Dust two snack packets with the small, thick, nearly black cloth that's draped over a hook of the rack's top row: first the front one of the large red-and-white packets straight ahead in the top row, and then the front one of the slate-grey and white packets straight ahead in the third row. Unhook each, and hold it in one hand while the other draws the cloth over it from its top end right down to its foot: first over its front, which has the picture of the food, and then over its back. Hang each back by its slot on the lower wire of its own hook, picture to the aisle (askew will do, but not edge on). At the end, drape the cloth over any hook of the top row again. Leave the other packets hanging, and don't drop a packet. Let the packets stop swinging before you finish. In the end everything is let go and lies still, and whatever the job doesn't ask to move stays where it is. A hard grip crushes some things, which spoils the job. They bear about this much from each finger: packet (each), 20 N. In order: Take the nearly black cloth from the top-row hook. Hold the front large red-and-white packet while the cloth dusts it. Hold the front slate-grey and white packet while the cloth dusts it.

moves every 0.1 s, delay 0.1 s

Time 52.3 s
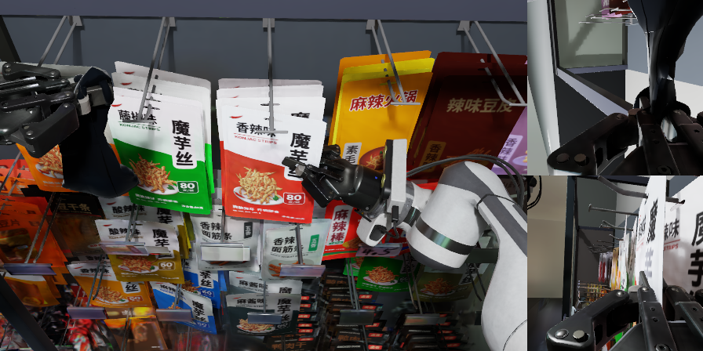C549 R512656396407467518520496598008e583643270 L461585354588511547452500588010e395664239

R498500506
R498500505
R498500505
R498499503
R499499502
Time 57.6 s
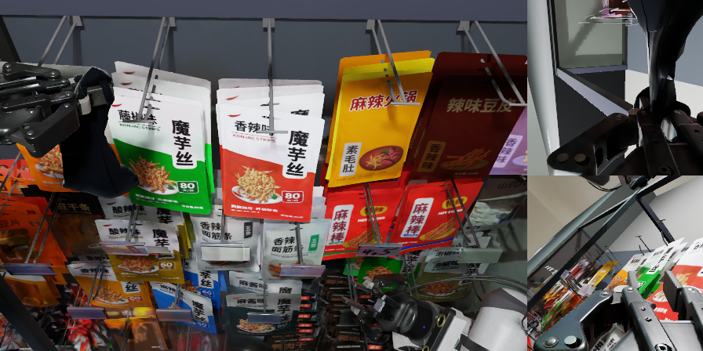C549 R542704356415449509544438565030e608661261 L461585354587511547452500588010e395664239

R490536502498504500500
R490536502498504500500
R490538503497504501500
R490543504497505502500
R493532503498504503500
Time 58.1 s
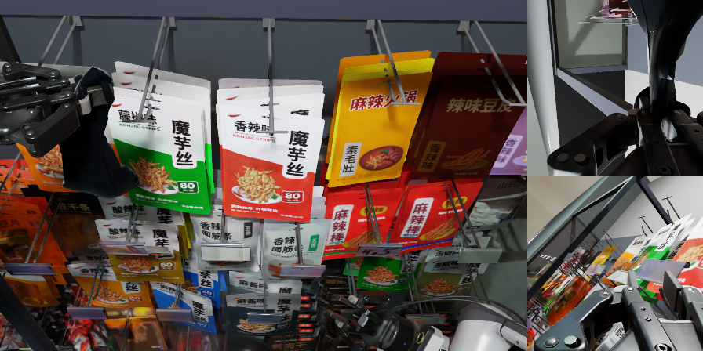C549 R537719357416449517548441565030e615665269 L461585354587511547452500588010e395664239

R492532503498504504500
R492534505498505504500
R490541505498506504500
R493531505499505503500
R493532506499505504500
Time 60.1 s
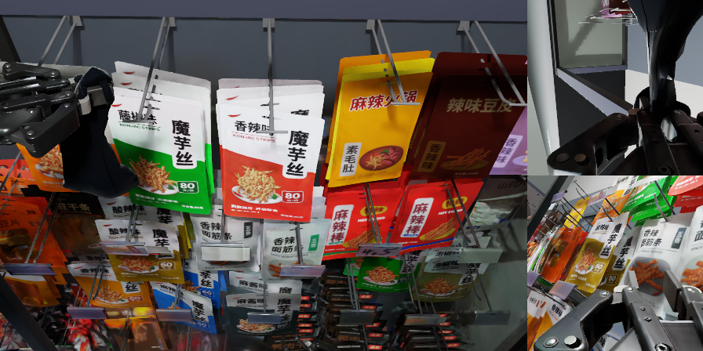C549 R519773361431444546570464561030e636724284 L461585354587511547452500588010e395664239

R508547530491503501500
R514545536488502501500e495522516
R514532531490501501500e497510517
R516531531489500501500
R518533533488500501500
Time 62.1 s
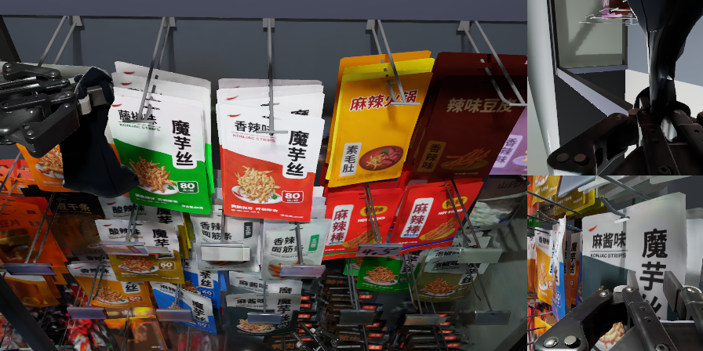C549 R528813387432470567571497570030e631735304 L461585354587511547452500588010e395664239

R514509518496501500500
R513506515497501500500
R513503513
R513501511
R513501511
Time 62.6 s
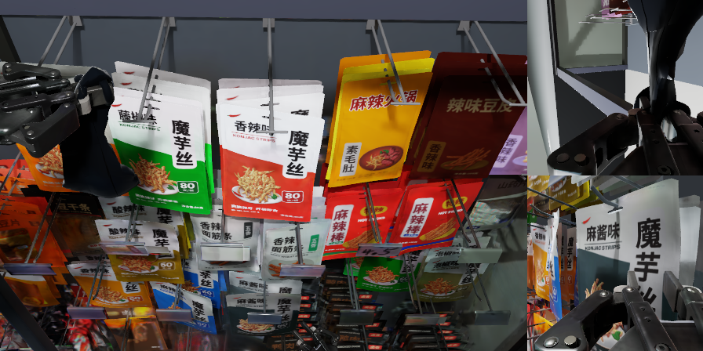C549 R529815389432472568571499570030e630735306 L461585354587511547452500588010e395664239

R513501511
R513501511
R511499509
R507497507
R504496504
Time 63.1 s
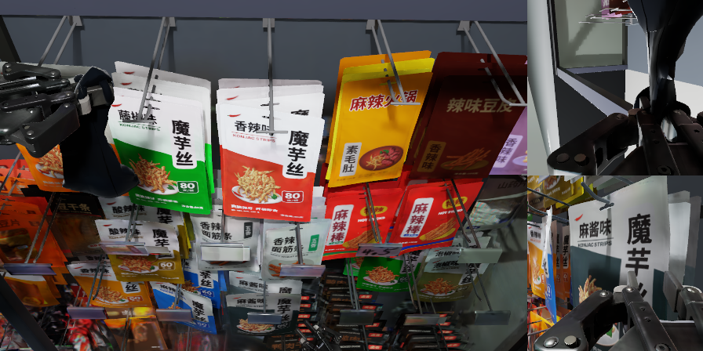C549 R531816391433472569572500570030e630735306 L461585354587511547452500588010e395664239

R502497502
R501498500
hold
hold
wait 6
R490501509500500500522
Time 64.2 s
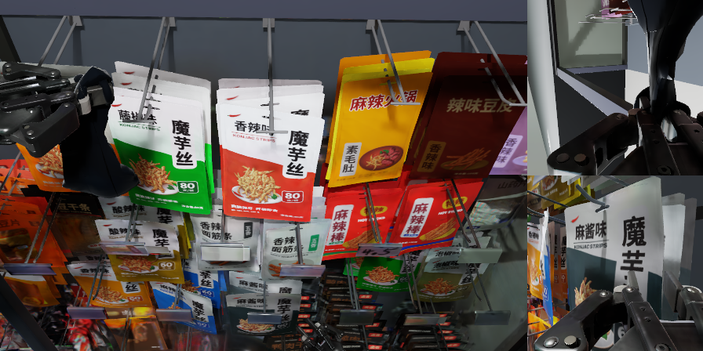C549 R532816392433472569572500570030e630734307 L461585354587511547452500588010e396664239

R480504520500500500522
R474505526500500500519
R469507528501499500510
R470509524e482514532
R474511521e482511533
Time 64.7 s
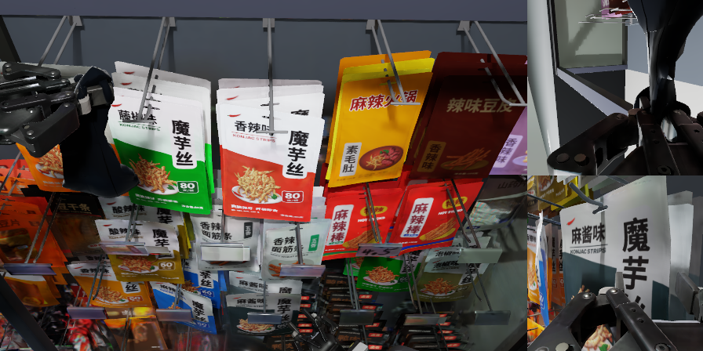C549 R526814397433472569571501570052e628736310 L461585354587511547452500588010e396664239

R480511506
R485507494502499499500
R491505485
R495504479503499500500
R495502476503499500500e497498506
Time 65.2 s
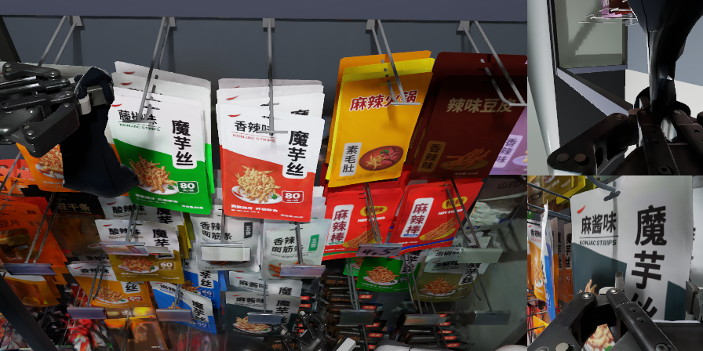C549 R520816398431474567569502572052e625736317 L461585354587511547452500588010e396664239

R493500475504498500500e497496507
R492499477504497500500
R491498480504497499500
R491497483504496499500
R491496485504496499500
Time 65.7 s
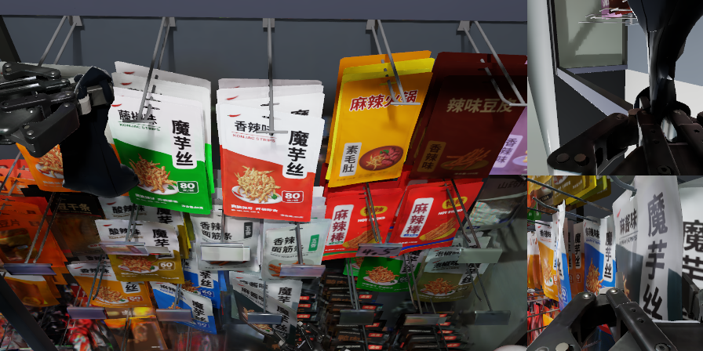C549 R518817391431474567569503573052e625737317 L461585354587511547452500588010e396664239

R491496493505495500500
R491495499506494501500
R491496503507494502500
R492497507506494502500e487500522
R493499509505494502500e486501522
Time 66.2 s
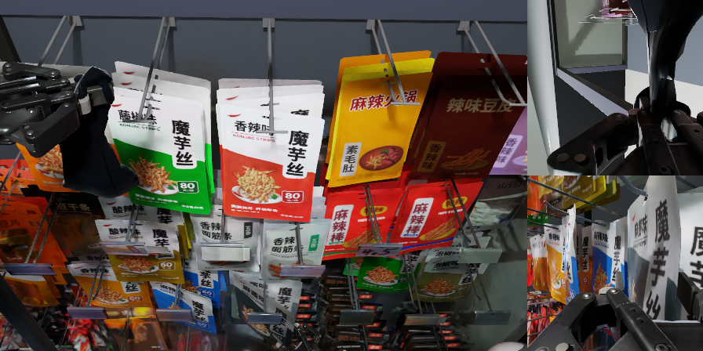C549 R515816390429471564566502575052e624736319 L461585354587511547452500588010e396664239

R493500509504494502500
R494500509504494502500
R495500510504494503500
R496500507504495503500
R497500504503496502500
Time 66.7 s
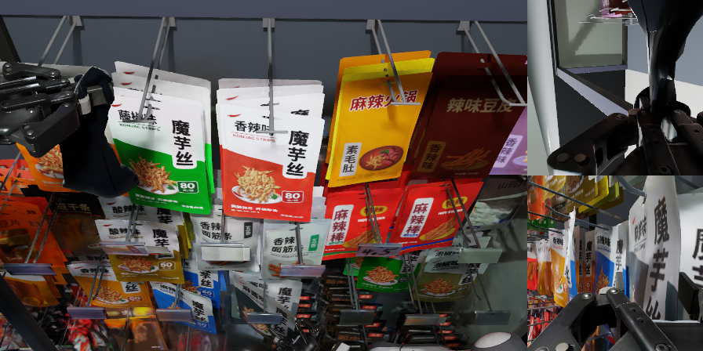C549 R514815394427468560563501578052e621736323 L461585354587511547452500588010e396664239

R497501501503497502500e492503510
R497501500503497502500e493503509
R497502500503497501500
R498503499502498501500
R498503498
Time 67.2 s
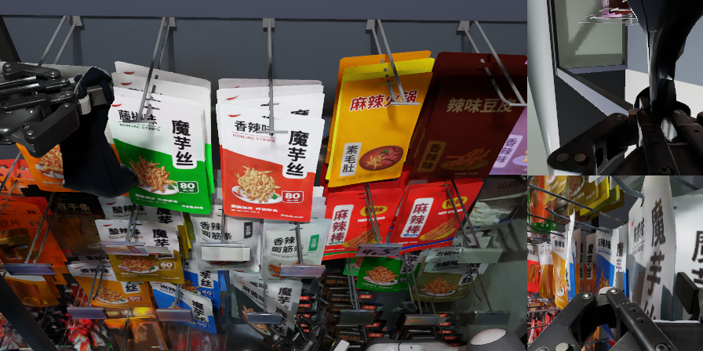C549 R513815395426467558562501579052e620736325 L461585354587511547452500588010e396664239

R499502498
hold
hold
hold
hold
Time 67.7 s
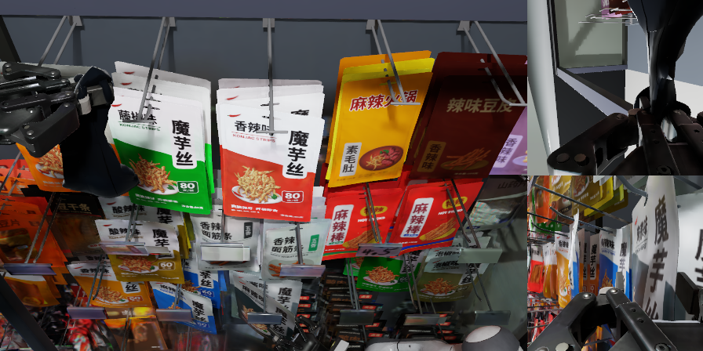C549 R513816394425466557560500580052e619736327 L461585354587511547452500588010e396664239

hold
R500500501500500500460
R500500501500500500460
R500500501500500500460
R500499501500500500468
R500499501500500500478
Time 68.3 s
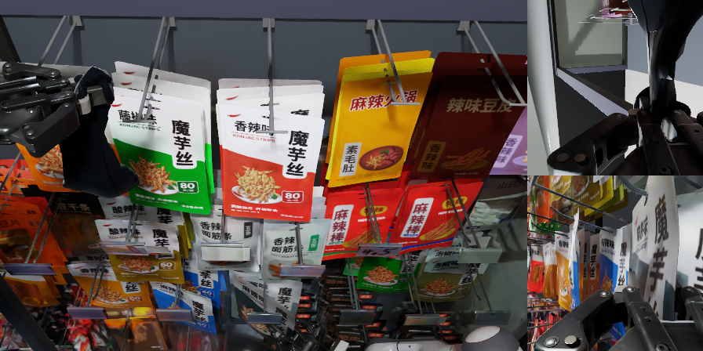C549 R513816394425466557560500580024e619737327 L461585354587511547452500588010e396664239

R500499501500500500488
hold
hold
hold
hold
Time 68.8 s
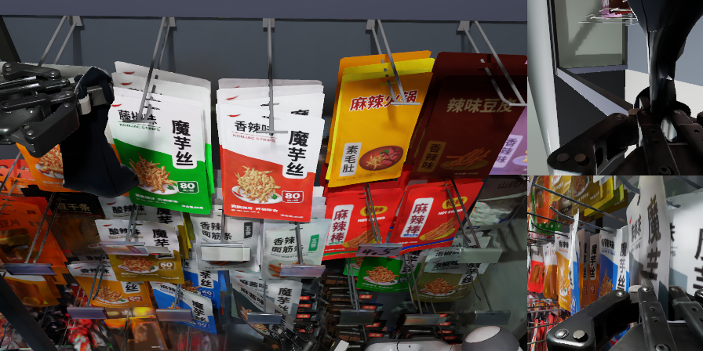C549 R513816394425466557560500580007e619737327 L461585354587511547452500588010e396664239

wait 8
R502499497499499502500
R504498495499499503500
R504498492497498505500
R504498488495497506500
R503497485494497506500
R501496482493497506500
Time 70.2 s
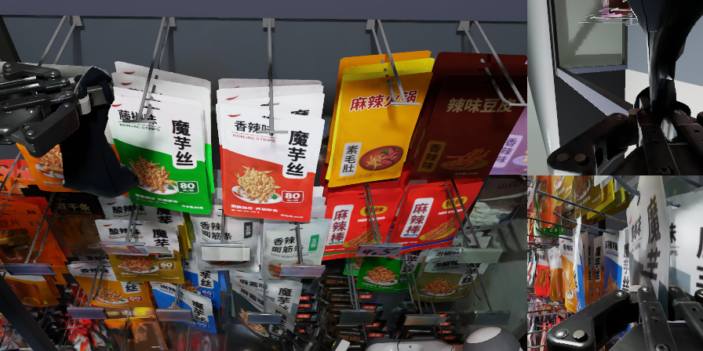C549 R513816393424465555558505582007e619737326 L461585354587511547452500588010e396664239

R501494480493497506500
R501494479493496506500
R503492479493496505500
R504491481494495504500
R505490481494495503500
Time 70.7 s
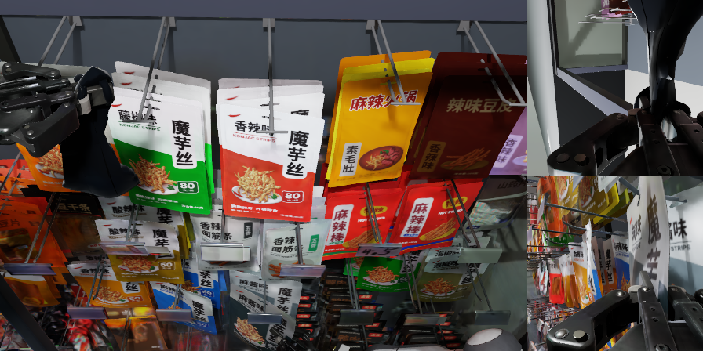C549 R512816388424465555553516583007e620737325 L461585354587511547452500588010e396664239

R505489481495494502500
R505488480495494502500
R505487480495494502500e507481495
R504487479495494502500e508482494
R505488480494494502500
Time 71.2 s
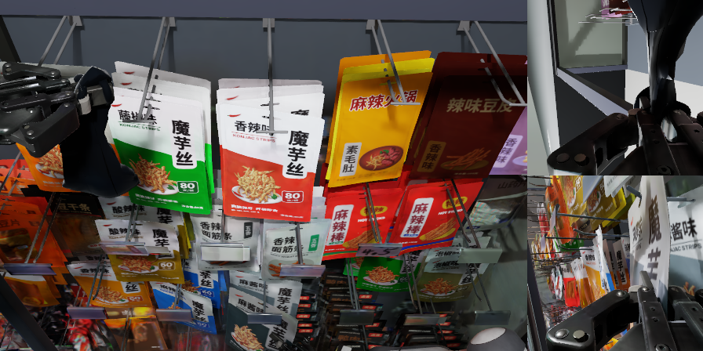C549 R512814384422465552547523585008e621734325 L461585354587511547452500588010e396664239

R505491480495493501500
R505492480495492500500
R505494482497493499500e506483495
R505495482498493498500e506486494
R504503484499496498500
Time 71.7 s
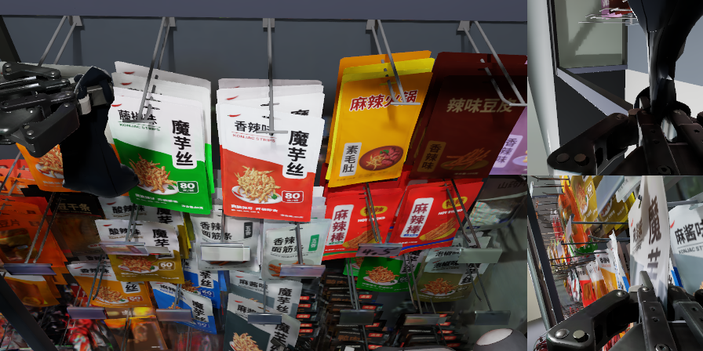C549 R512811379420465548539528587008e622732323 L461585354587511547452500588010e396664239

R504510488498498498500
R503518490
R501525492
R504522480499496499500e502515491
R507516468500493500500e505509488
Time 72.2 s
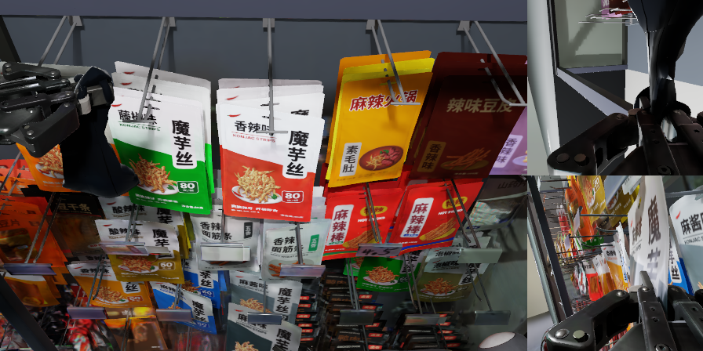C549 R514815375417466545537529588008e623733321 L461585354587511547452500588010e396664239

R506500461502492500500
R506485461505493499500
R504479470505495500500
R501467472507495499500e513475484
R499458472510496498500e514469482
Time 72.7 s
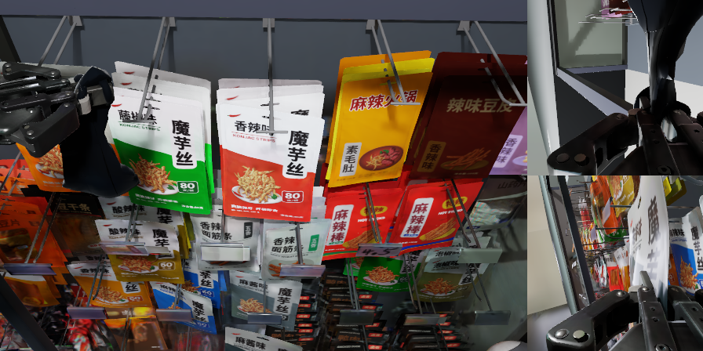C549 R514816364413465536528525593008e625734318 L461585354587511547452500588010e396664239

R498452471512496497500
R498461477509498496500
R496462475510498496500e511465483
R494460473511497495500e510464482
R493456471512497495500
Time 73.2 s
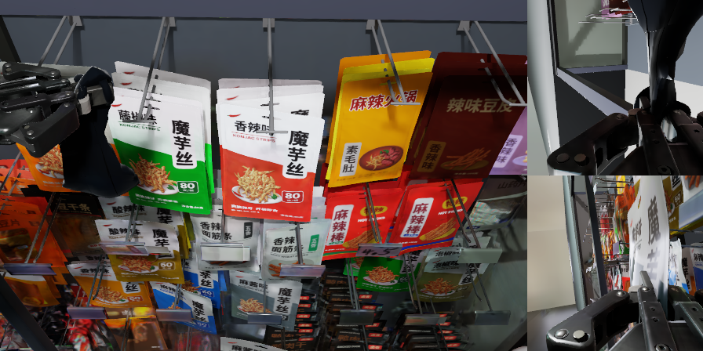C549 R512803356412461527523514596008e629726312 L461585354587511547452500588010e396664239

R495464476509498495500
R494463476510497495500
R492460475511496495500e505461484
R489455474512496495500e504458482
R491464479510497495500
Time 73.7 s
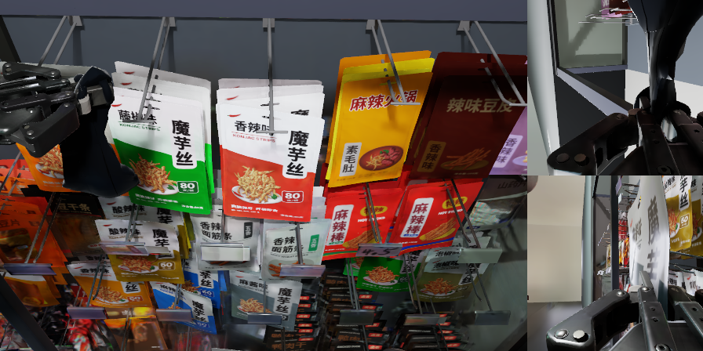C549 R509789350410460517519500598008e631718308 L461585354587511547452500588010e396664239

R490463480510497495500
R488462480511496495500
R485457479512495495500e497455490
R487466481510496495500e496461491
R487465480510496494500
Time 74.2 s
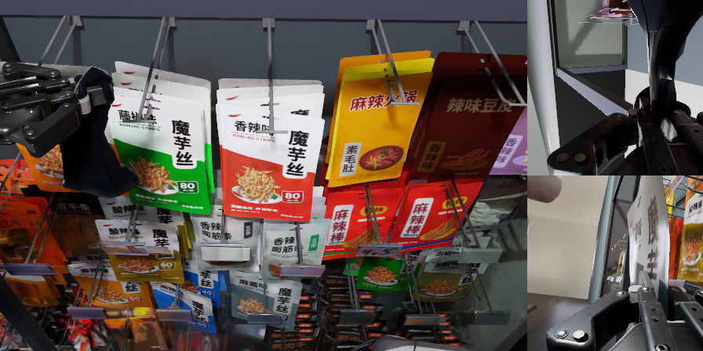C549 R505775346409460507513487598008e632709304 L461585354587511547452500588010e396664239

R487463479511496494500
R485458478512496494500
R488468480509496495500
R489467480508496495500
R490465482506496495500
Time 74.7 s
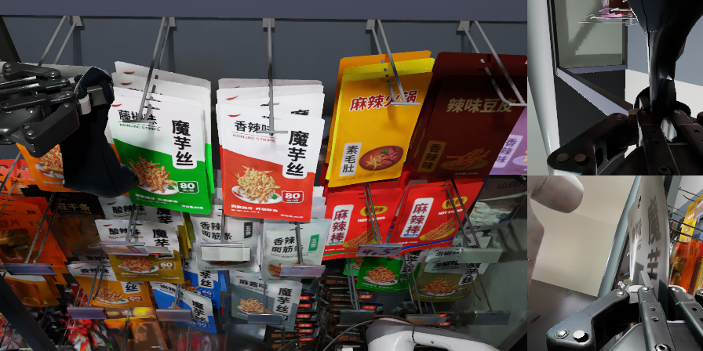C549 R500761342407462495506473596008e630697301 L461585354587511547452500588010e396664239

R490458483506496495500
R492469485504497495500
R499469486496495495500e482451480
R505466489489494496500
R510457492485493496500
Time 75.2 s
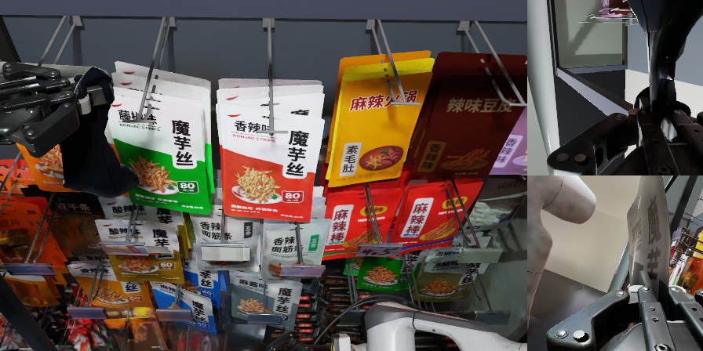C549 R498748340407467487499466594008e627685295 L461585354587511547452500588010e396664239

R509467492487495497500
R509467491487494496500
R509466491485493496500
R509459493483492496500
R507469493486494497500
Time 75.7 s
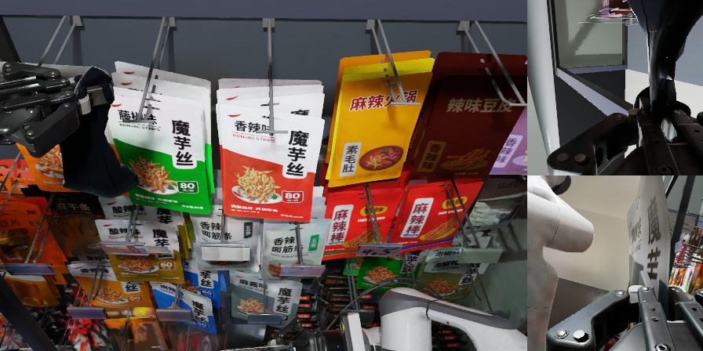C549 R502732340407468483490478597008e621672285 L461585354587511547452500588010e396664239

R507469493485494497500 L504500498
R507466494484493497500e466465476 L509500496
R508459496483492498500e467468472 L513500494
R506469497486494498500 L512500495
R507468498485494498500 L512501496500500498490
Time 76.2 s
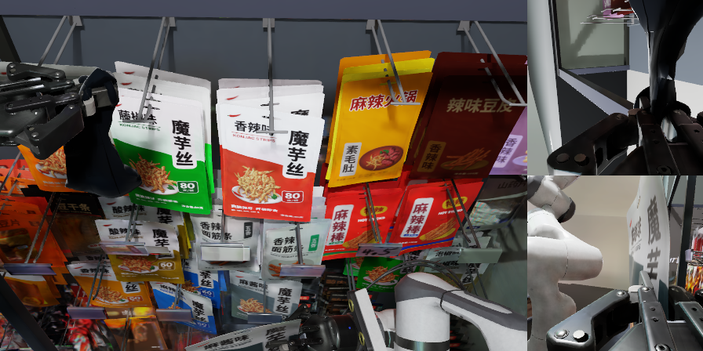C549 R506718339407469479480493598008e612662273 L463585353588511547453499588010e396663238

R508464500484494498500 L513501496
R510456501483493499500 L514501495
R508464502486494500500 L511501496
R508461502486494500500 L512501496
R508457502485493500500 L512501496500499497490
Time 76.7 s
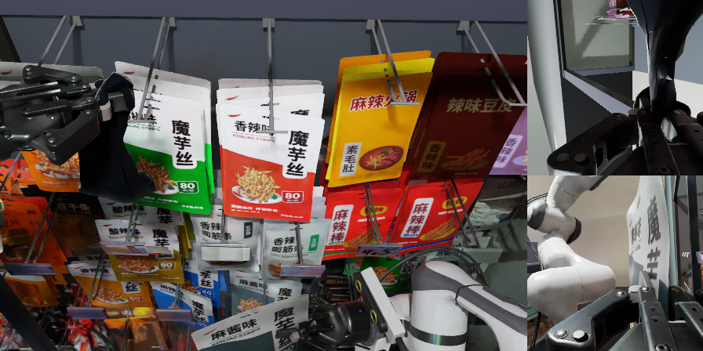C549 R510706339408470476472510596008e606658263 L467585351588511546454498589010e397663238

R510450502484492501500e490498480 L514501495500499497490
R509458501488494501500e491498485 L511501495499499497490
R505457501486496501500 L512501494499499497490
R500454501484497500500 L513500493499499497490
R498454500484498500500 L513500493500499496490
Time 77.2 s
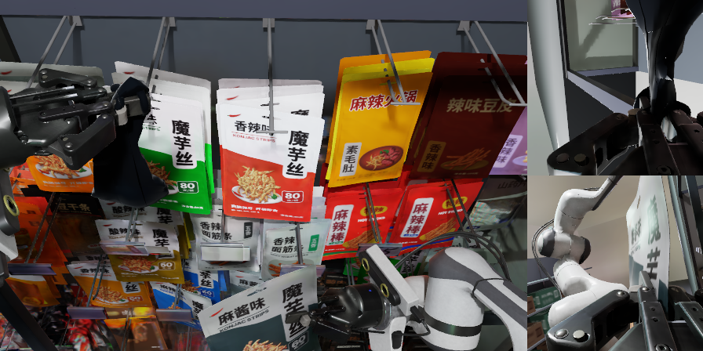C549 R513692341408470474466525591008e602657256 L472585350589512545455498589010e397663237

R491452498483501499500 L515501493500499496490
R485452498481505499500 L516502492499499496490
R482460498482507499500 L514502492499499497490
R478463496482509498500 L515502491499499497490
R476463496481510498500 L515501491500499497490
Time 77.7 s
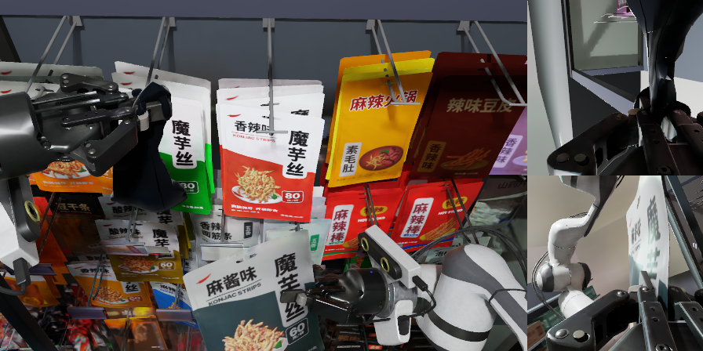C549 R509675342406471482471543585008e596660242 L478585347589511544456498590010e398663237

R478468496482509498500e480529448 L513501492500499496490
R478467495482509498500e478532450 L509501494500499496490
R480469497482509498500 L504502496499499497490
R481471498482509499500 L500502497499499497490
R487481498487507500500 L499501497499498497490
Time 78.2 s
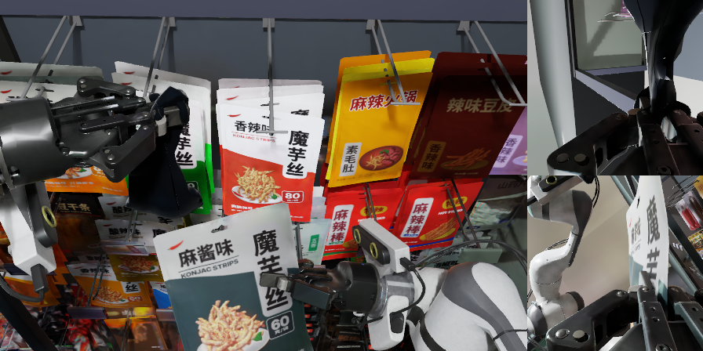C549 R501662341403476498483560578008e588669225 L482585346590511543457498590010e399663236

R489486498488506501500 L499501497499498497490
R491489499489505501500 L499501497499498497490
R490489500489504502500 L499501496
R491490501490504502500 L499502496
R493491502491503502500 L499501497
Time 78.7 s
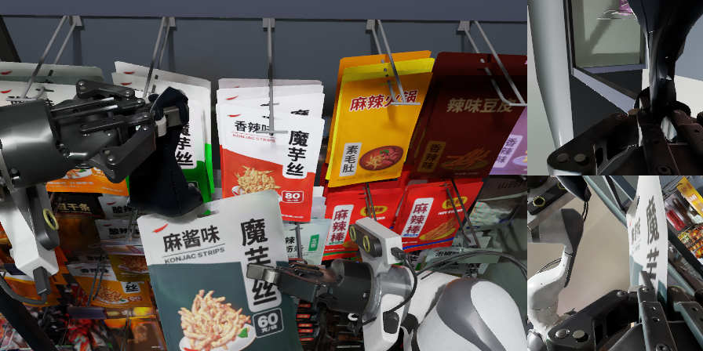C549 R497655340402479507491569572008e584675218 L482585346589509544455500590010e399663236

R494492503492503502500
R495492503493503502500
R495491504493503501500
R495491504493503501500
R497492504494502502500
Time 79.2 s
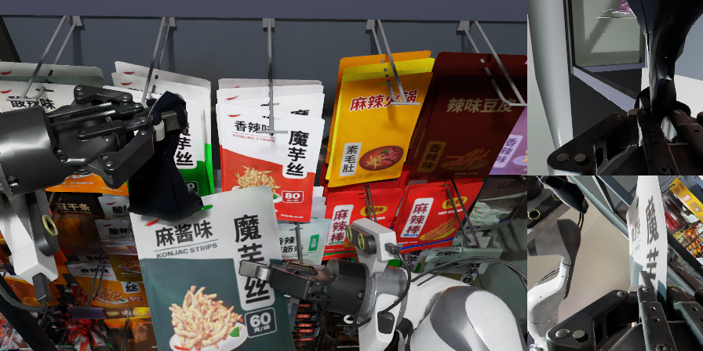C549 R494652340402482511494573568008e582677215 L481585345589509545455500589010e398664235

R498495504495502503500
R499497505496501503500
R500499505496501503500
R500499505496501503500
R500499505497501503500
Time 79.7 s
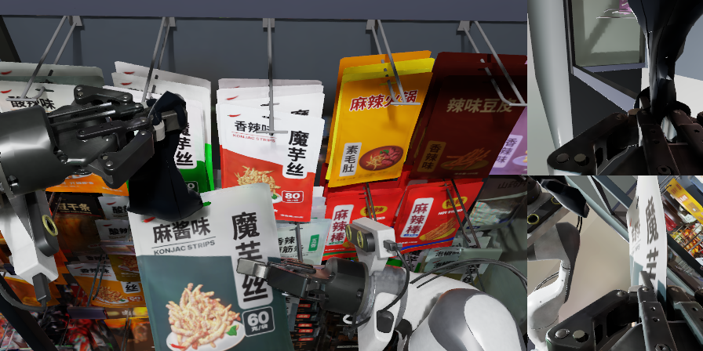C549 R494650340402482513495575566008e581678215 L481585345589509545455500589010e398664235

R499500504497500503500
R499502503
R498504502
R498504502
R499503502
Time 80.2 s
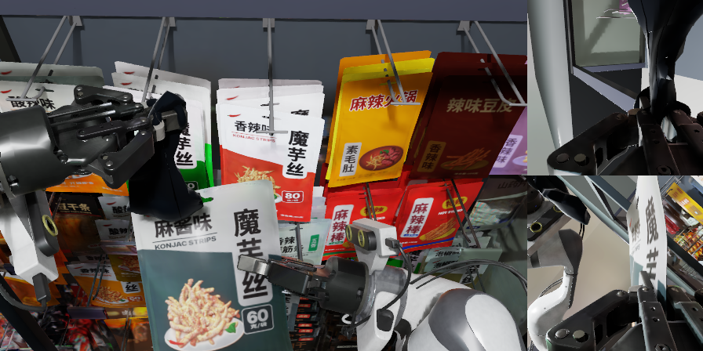C549 R494650340403480514493576564008e581678215 L481585345589509545455500589010e398664235

hold
hold
hold
hold
hold
hold
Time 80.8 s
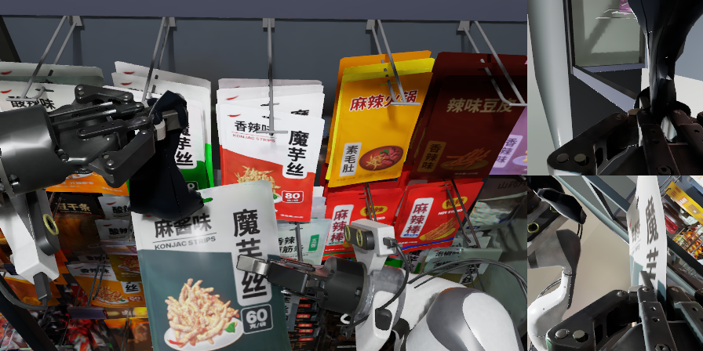C549 R494651341403480514494577563008e581677215 L482585345589509545455500589010e398664235

hold
hold
hold
hold
L500516501502502501490
L500531502504503503490
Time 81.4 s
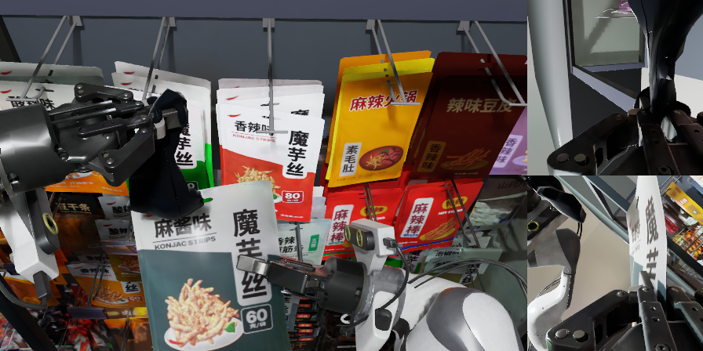C549 R494651341403480514494577564008e581677215 L482585345589509545455500589010e398664235

L500537503505503503490
L496542510506504503490
L494543515507504503490
L494537513507504502490
L495535518507505502490
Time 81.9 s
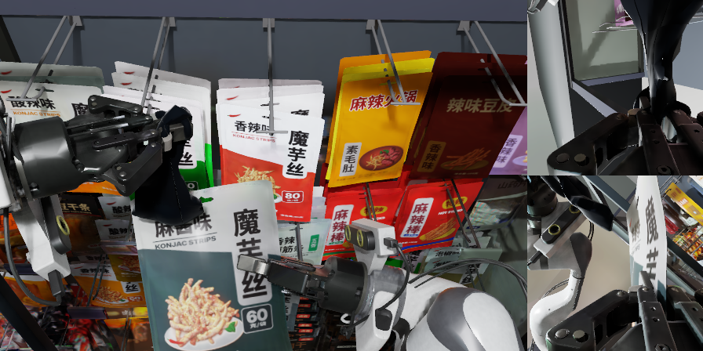C549 R494651341403480514494576564008e581677215 L481596351589511544456494590010e396666235

L495534522507506502490
L496531521507506502490
L496532525507506503490
L497533529508505503490
L497530527507504504490
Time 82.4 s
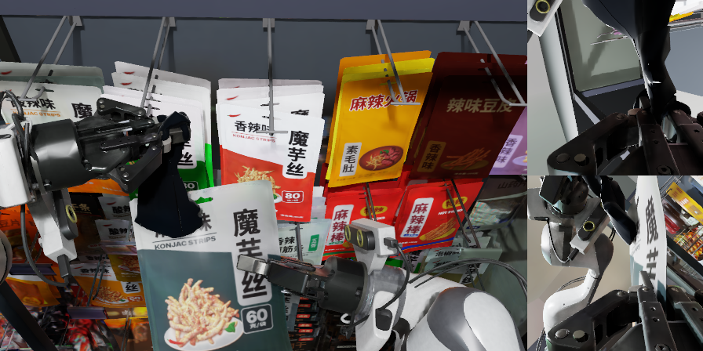C549 R494650341403480514493576564008e581677215 L479606361591511541461486591010e392666239

L500522518505503503490
L501514508504502502490
L506517490503505504490
L509524475503508505490
L510527469503509506490
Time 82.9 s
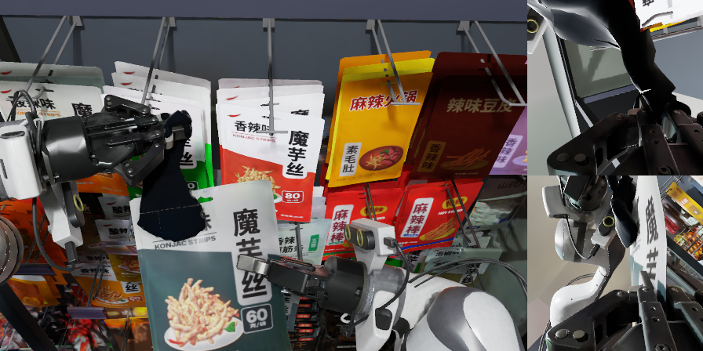C549 R494650341403480514493576564008e581677215 L479611366592511538464482591010e389666243

R499498500 L511532459503511506490
R499497502 L511534453503512506490
R499497502 L510533455503512506490
R499497503 L510535453503512506490
R499497504 L511536452503513507490
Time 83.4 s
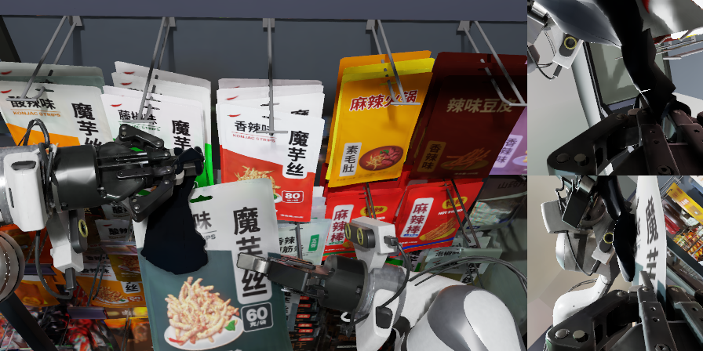C549 R494650341403480514493576564008e581677216 L483618355594515529474480594010e386671240

R499497504 L510534456503512506490
R498497504 L510535455503512506490
R498496504 L511536453503513507490
R498497504 L510534456503512506490
R499496504 L510535455503512506490e479531500
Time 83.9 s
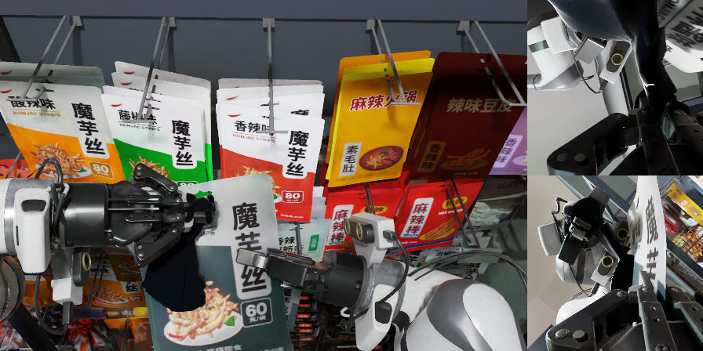C549 R494649343403480514494576564008e581675217 L487627342596521517488477597010e383677237

R499496504 L510536453503513506490e479532501
R499496504 L509534456503512506490
R499496504 L509535455503512506490
R498495504 L510536453503513507490
R499496504 L509534457503512506490
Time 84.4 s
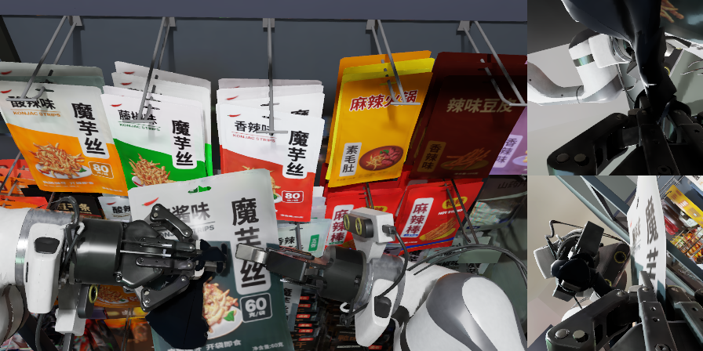C549 R493648344403481514494576564008e581673218 L491635329596526505501476597010e380683236

R499495504 L509535456503512506490
R499495504 L509537455503512506491
R499495504 L508534458503512506490e491524496
R499495504 L508535456503512506490e492523495
R498495504 L508535454503513506490
